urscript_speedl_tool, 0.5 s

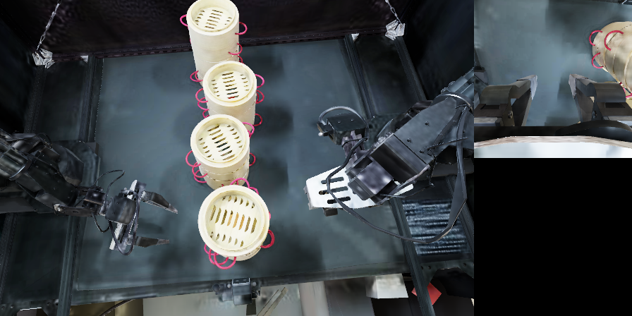R 171 512 117, 0 100 1, -99 0 -17, 37. L -170 681 103, 85 50 -18, 21 0 98, 60. Camera 778, -2 93 37, 100 2 0

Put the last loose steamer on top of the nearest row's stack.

halt
